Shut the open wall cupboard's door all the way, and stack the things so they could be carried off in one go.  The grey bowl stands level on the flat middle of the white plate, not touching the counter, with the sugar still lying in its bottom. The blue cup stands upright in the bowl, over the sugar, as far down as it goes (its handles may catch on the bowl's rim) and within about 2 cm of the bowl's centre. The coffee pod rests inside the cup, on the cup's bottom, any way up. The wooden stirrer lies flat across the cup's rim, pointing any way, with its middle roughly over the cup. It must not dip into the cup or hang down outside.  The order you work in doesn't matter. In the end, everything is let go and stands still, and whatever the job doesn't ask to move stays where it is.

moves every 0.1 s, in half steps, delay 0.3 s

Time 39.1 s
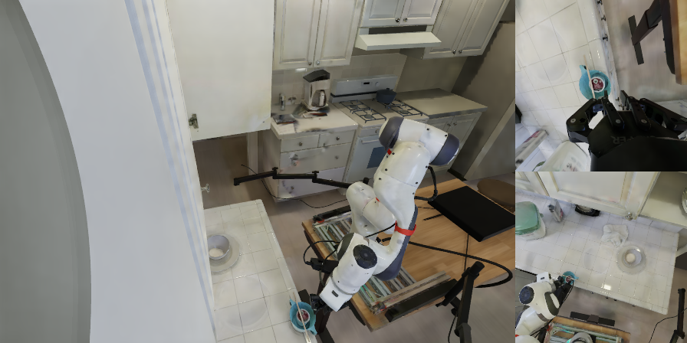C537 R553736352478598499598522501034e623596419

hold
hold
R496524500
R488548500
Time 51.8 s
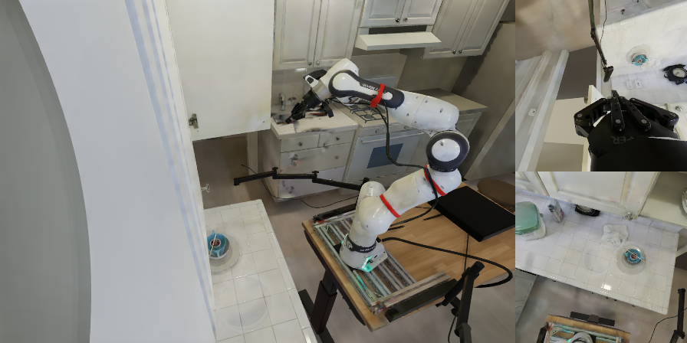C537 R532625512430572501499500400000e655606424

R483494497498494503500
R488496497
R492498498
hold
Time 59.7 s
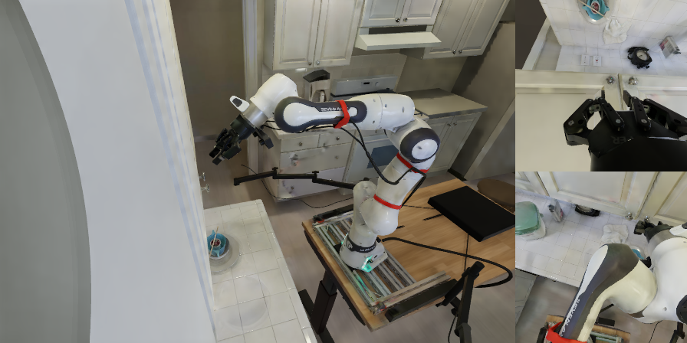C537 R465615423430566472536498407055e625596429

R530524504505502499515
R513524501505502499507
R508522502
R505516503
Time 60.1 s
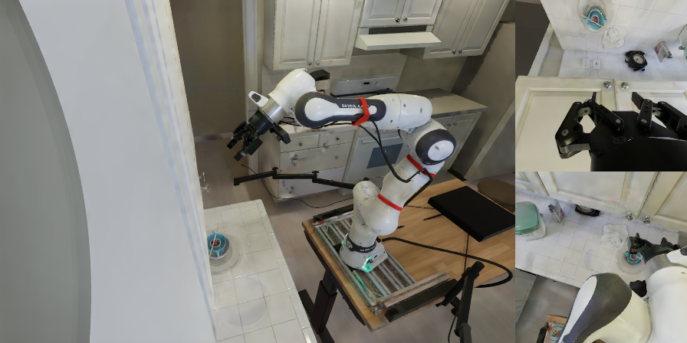C537 R475614425430566472536498407088e635598429

R505510503
R503502502
hold
hold
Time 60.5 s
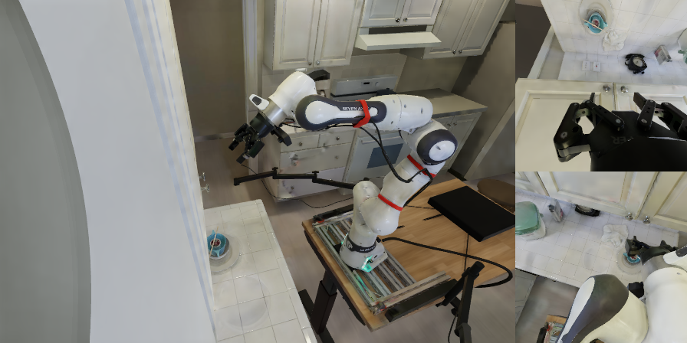C537 R476616425431567473536500407088e636598430

hold
hold
hold
hold
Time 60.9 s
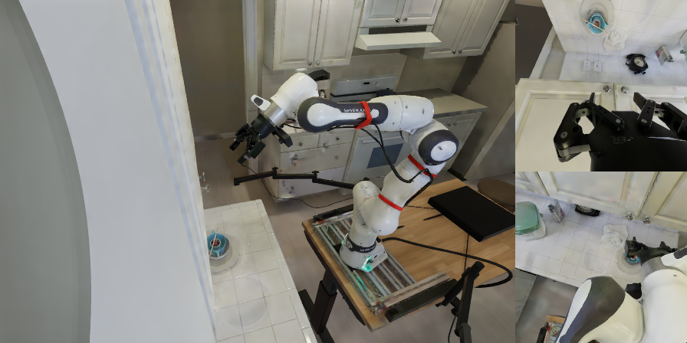C537 R476616425430567474535500406088e637599430

hold
hold
hold
hold
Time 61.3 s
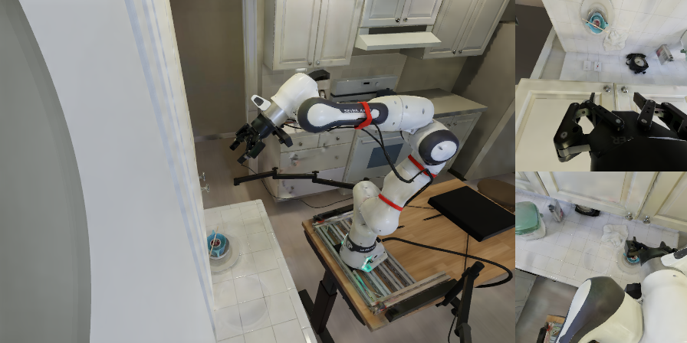C537 R476616425430567474535500406088e637599430

hold
hold
hold
hold
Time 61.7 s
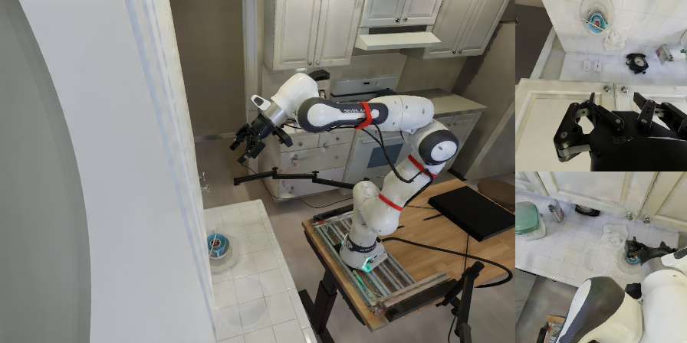C537 R476616425430567474535500406088e637599430

hold
hold
hold
hold
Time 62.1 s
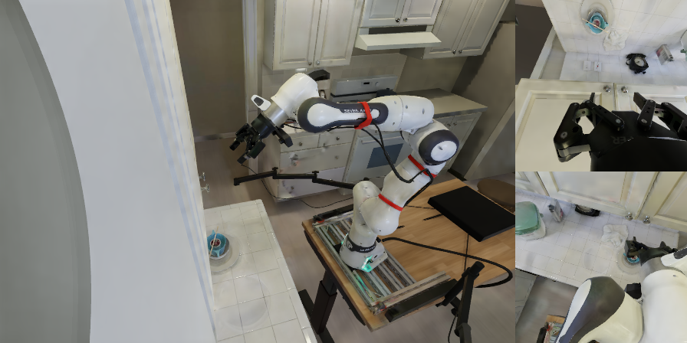C537 R476616425430567474535500406088e637599430

done
